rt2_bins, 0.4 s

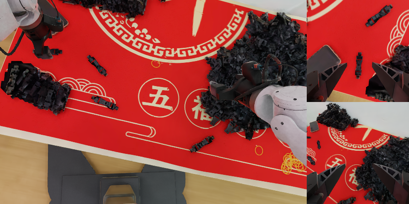R 364 -306 189, 56 16 -81, 26 -97 -1, 80. L 536 229 46, -1 -9 -100, -100 -8 1, 80. Camera 139 -4 851, 25 -13 -96, -3 -99 12

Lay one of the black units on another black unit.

0 128 128 128 128 128 128 0 127 151 127 138 127 118 0
